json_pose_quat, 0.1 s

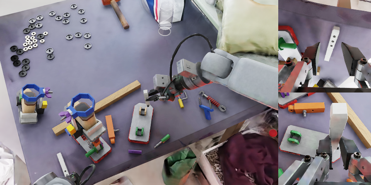R 604 -211 134, 35 60 -72, 92 -36 14, 15. L 452 145 74, 41 -5 -91, -20 97 -15, 36. Camera 107 52 1030, 50 -23 -84, -42 -91 0
{"right": {"position": [0.604, -0.211, 0.134], "rotation": [0.154, -0.752, -0.542, -0.342], "gripper": 0.015}, "left": {"position": [0.452, 0.145, 0.074], "rotation": [0.207, -0.113, 0.970, -0.052], "gripper": 0.036}}

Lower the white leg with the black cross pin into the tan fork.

{"right": {"position": [0.607, -0.208, 0.132], "rotation": [0.177, -0.769, -0.501, -0.354], "gripper": 0.000}, "left": {"position": [0.455, 0.148, 0.069], "rotation": [0.229, -0.076, 0.970, -0.026], "gripper": 0.035}}
